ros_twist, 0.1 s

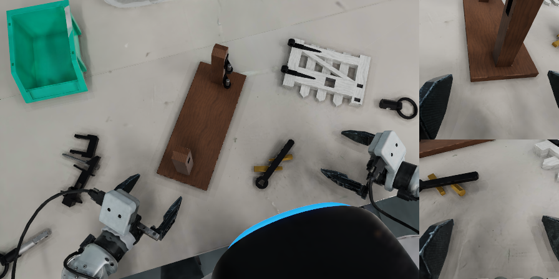R 176 -227 26, 67 59 -44, 62 -78 -10, 82. L 203 109 58, 59 -71 -38, -72 -67 14, 82. Camera 91 48 675, 27 -8 -96, -30 -95 0

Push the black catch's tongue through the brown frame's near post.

right_twist: {linear: {x: 0.000, y: 0.000, z: 0.000}, angular: {x: 0.00, y: 0.00, z: 0.00}}
right_gripper: {position: 0.082}
left_twist: {linear: {x: 0.082, y: 0.157, z: 0.018}, angular: {x: 0.61, y: 0.46, z: 0.23}}
left_gripper: {position: 0.082}
